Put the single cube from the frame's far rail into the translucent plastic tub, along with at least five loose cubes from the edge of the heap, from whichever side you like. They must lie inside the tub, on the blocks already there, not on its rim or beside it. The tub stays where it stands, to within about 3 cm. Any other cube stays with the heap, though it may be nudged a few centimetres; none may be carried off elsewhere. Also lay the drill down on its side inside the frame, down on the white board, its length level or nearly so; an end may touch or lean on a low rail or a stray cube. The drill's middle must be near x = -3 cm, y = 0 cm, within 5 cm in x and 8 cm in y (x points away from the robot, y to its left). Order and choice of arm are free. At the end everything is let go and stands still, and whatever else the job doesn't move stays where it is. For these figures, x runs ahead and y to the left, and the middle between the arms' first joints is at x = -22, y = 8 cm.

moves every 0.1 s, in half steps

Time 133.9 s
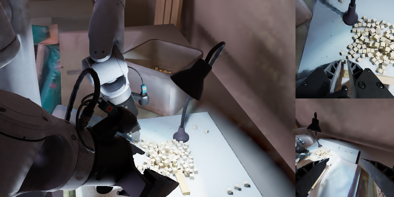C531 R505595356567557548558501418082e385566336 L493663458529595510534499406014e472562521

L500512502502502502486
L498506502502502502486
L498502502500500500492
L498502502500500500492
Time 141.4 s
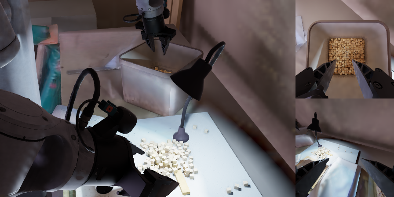C531 R505595356567557548558501418082e385566336 L511625532515596523581501442047e433545552

L492394489501502496540
L478412483499502496529
L484452487498500498517
L498480498
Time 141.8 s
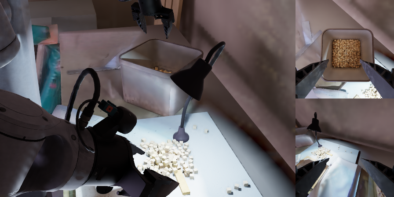C531 R505595356567557548558501418082e385566336 L509612530516596522581500441082e429541553

hold
hold
hold
hold
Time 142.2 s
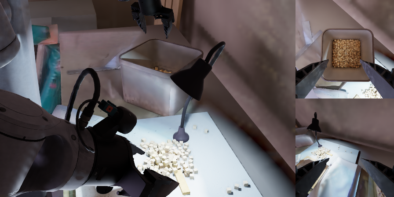C531 R505595356567557548558501418082e385566336 L509611530516596522581500442082e429541553

hold
hold
hold
hold
